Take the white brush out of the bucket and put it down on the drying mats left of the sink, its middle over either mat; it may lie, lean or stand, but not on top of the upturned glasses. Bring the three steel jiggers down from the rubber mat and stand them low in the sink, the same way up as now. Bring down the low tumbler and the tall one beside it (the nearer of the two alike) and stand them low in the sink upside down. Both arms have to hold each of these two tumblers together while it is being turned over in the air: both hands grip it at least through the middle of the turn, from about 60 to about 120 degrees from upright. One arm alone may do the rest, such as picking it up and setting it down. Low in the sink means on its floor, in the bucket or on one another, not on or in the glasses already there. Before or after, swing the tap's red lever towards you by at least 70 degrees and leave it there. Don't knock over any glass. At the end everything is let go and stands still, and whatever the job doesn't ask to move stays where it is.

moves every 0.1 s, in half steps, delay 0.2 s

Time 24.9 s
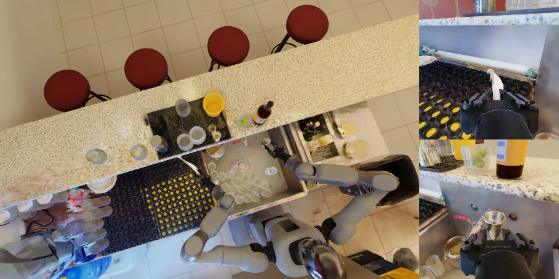C580 R586855311442550564574501567034e711776252 L473872267432532566569499572018e476794162

R509532506499506497490 L486522497
R510530506501506498490 L488518497501496503490
R509530510500506500490 L490518498
R507534509498506499490 L496518500e497526497
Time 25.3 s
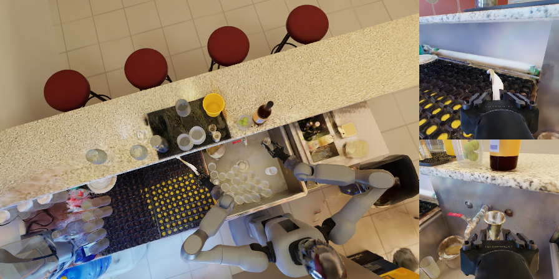C580 R588859313445550567577500563034e709778254 L472876266431532565568500573018e475798162

R506532511498508499490 L496518498e494530489
R505530509500508500490 L493520495
R505530509500506500490e489522515 L494518498
R504532510501506498490e489524515 L496516500
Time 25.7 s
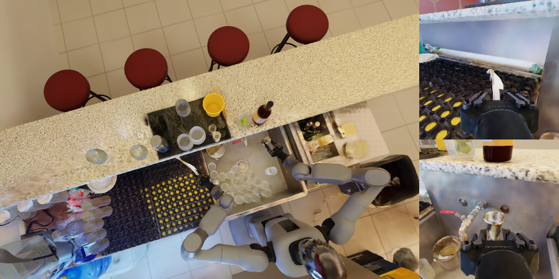C580 R589865315448550569581501559034e706781257 L471879266430531565568500573018e475802163

R502530512500506500490 L497518501e497524497
R498528510500506500490 L498522499e497528492
R500528511498506499490 L496524494
R498526510498506499490 L496522494
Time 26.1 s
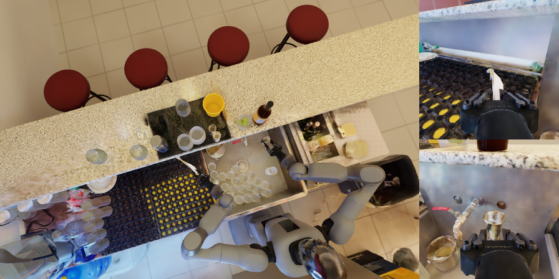C580 R590870317452550572583501556034e704785260 L471882267430530565568500573018e475804163

R499526513500506500490 L495520496
R495528511500504500490 L497520497e498522495
R497530512500506500490 L497522497e497528490
R499530513500506500490 L496524494
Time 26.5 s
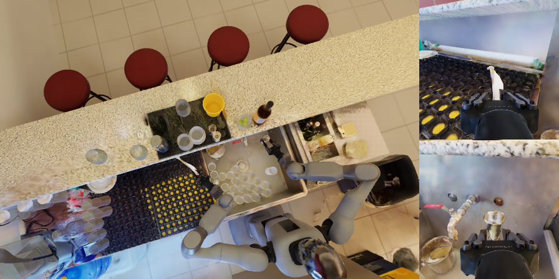C580 R590875320455550573585501552034e700787262 L471885267430530565568499573018e475806164

R495528511500504500490 L495522496
R495526513501504498490 L497514497498498499533
R495528513501506498490 L497508497498498499533e498516488
R495528513e484528513 L497504497500500500528e498518484
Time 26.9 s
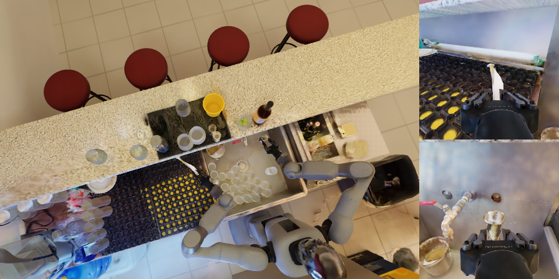C580 R589881322457550575587501549034e696791265 L471888267430531565568500573020e474810164

R494528510500504500490e487530510 L495504496500500500510
R497526512500506500490 L496502498
R493524512500506500490 L502494494
R493526512 L508484490
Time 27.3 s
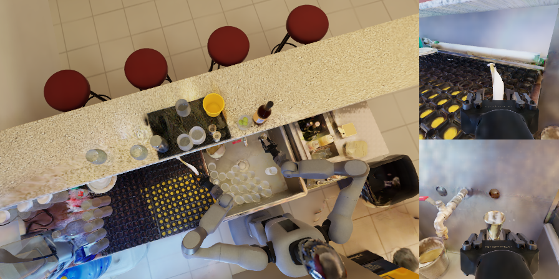C580 R589886325460550577589500546034e693795267 L471889266430531565568499574049e474812162

R493528512500504500490 L513480488e498512473
R495528513500506500490 L513480488e497514471
R493528512 L512484486
R493528512500504500490 L513482488
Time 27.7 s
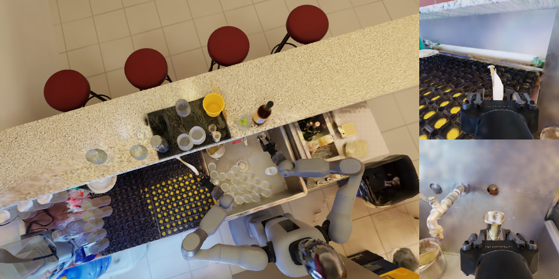C580 R588891328463550578590500543034e689799269 L472886265430531564568500574049e474812159

R495528513500506500490 L513480488
R494520509 L510482491
R494520509499504502490 L510480496
R495522511499504502490e490526504 L512476496500502500500
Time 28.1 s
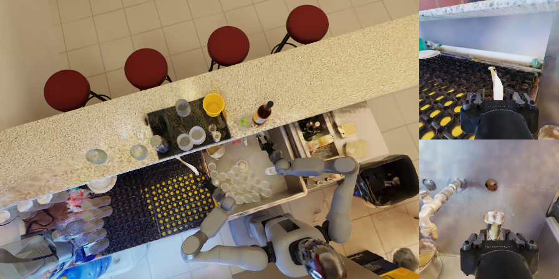C580 R587896330466550579592500540034e685803271 L474883262430531564568500574049e474813156

R494528510498504499490 L516472498e500506474
R493528512500506500490 L515474495498504499500e500506474
R493526512 L515476495
R493528512500504500490 L517472496
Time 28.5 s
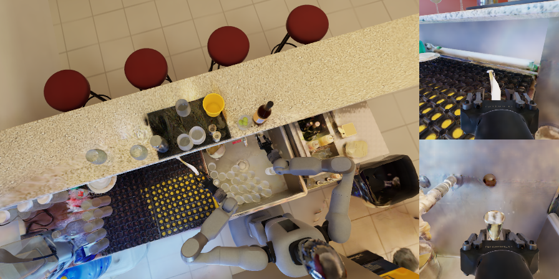C580 R586901333468550580593501537034e683807271 L477878262431531565568500573049e474813154

R495526513500506500490 L517472496500504500500
R494520509 L512480498
R495518507500504500490 L510480502
R494518509 L513476505501504498500
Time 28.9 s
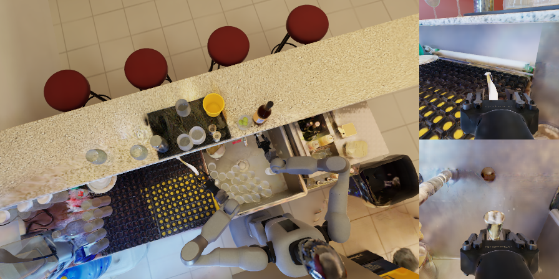C580 R585905335470550581594501534034e679811272 L480874261432532566570501571049e474812151

R493522508500504500490 L518470509501506498500e500502483
R496522509 L514472508500506500500
R494522509500504500490e489526500 L514474508
R495522511 L513476505498504499500
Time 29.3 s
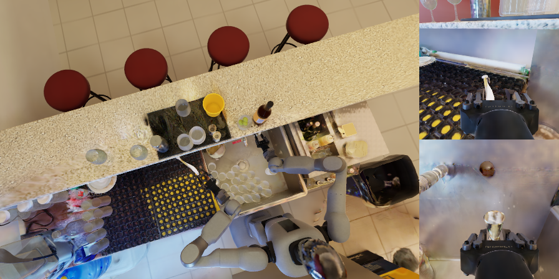C580 R585909337472550582595500532034e676814273 L482869262434532568572500569049e474812149

R494516504 L509480506
R496514505500502500490 L508480507500504500500
R493518506500504500490 L511478509500506500500
R495522507 L513470512501506498500
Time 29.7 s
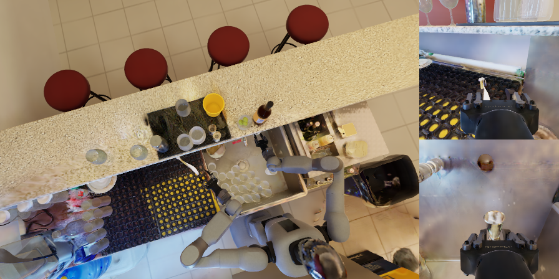C580 R584913339474550583596500530034e674818272 L485865264436534569574501568049e474811148

R495522507500504500490 L513472510501506498500
R497520507 L513470512500506500500
R495520507500504500490 L513474510
R498516506 L510476508500504500500
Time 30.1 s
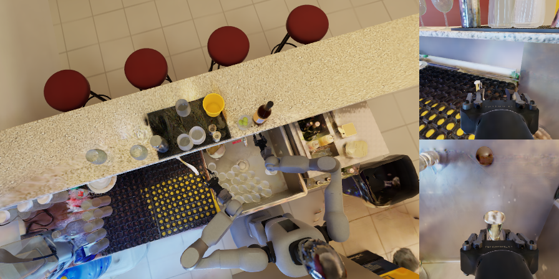C580 R584916341476550583596500528034e672821272 L487861266439534571576500565049e474811147

R496518505e497524497 L513476510500506500500
R496520505499502502490e500528496 L511474509500506500500
R500524506 L513472512500506500500
R499522508500504500490 L513472512500506500500
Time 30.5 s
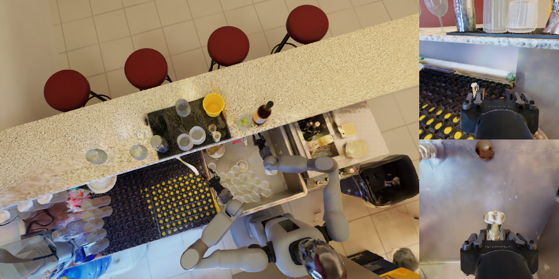C580 R583920342477550584597500526034e670825272 L490856268442535573578501562049e474810146

R497522507 L513470512
R494522504 L513470510501506498500
R498518504 L511476509
R498518504500502500490 L510476508500504500500
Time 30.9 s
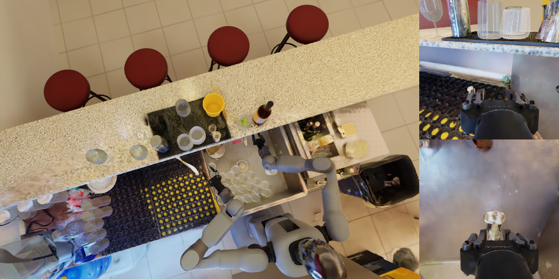C580 R583925344479550584597500524034e669829271 L492851270444536575581501559049e474809147

R498520504e499528493 L511476509498504499500
R497522503e499530493 L513470512500506500500
R501524503498504499490 L512470513
R502524505 L513474512500506500500
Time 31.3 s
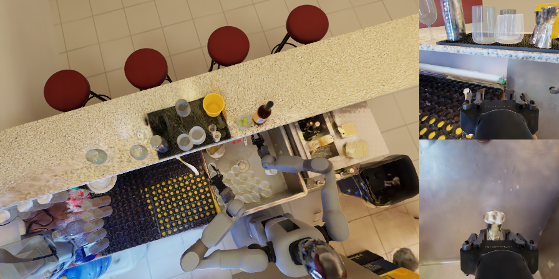C580 R583928345479550584597500523034e668833271 L495847271447537576582501557049e474808147

R497522503 L513472512500506500500
R499520502 L505476509
R499518502e501524492 L507476509500504500500
R499520502e502528490 L511476511498506499500
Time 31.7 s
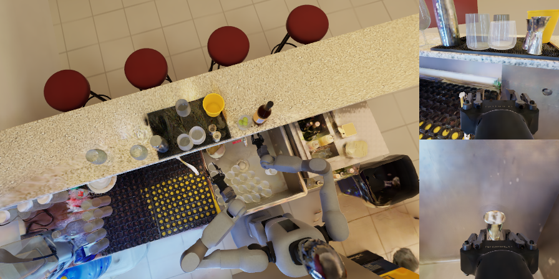C580 R584933346481550584598500522034e667836270 L497842274450538578584501554049e474807147

R504526502 L510470513
R506524502 L510470513500504500500
R501522503500502500490 L510472513500506500500
R497522501 L512472513500506500500
